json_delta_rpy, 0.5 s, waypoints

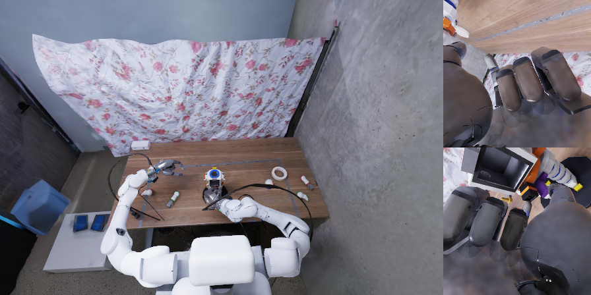R 431 12 201, 78 -26 -57, -33 -94 -3, 36, tips -47 -132 237, -46 -178 241, -20 -140 138, -1 -142 133, 16 -149 128. L 572 220 247, -16 -66 -73, 99 -12 -10, 29, tips -85 142 213, -84 184 218, -43 152 124, -25 150 119, -8 162 111. Camera -118 13 1284, 65 -4 -76, -6 -100 1

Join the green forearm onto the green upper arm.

{"right": {"position": {"x": 9.4, "y": -198.7, "z": 47.4}, "rotation": {"roll": 8.4, "pitch": 18.4, "yaw": -26.7}, "grip": 0.42, "thumb": {"thumb_x": 0.1, "thumb_y": -0.2, "thumb_z": 0.0}, "index": {"index_x": 0.1, "index_y": 0.2, "index_z": -0.1}}, "left": {"position": {"x": 0.1, "y": 0.1, "z": 0.3}, "rotation": {"roll": 0.0, "pitch": 0.0, "yaw": 0.1}, "grip": 0.33, "thumb": {"thumb_x": 0.2, "thumb_y": 0.5, "thumb_z": -0.1}, "index": {"index_x": 0.4, "index_y": -0.8, "index_z": -0.2}, "middle": {"middle_x": 0.0, "middle_y": -0.1, "middle_z": 0.1}}}
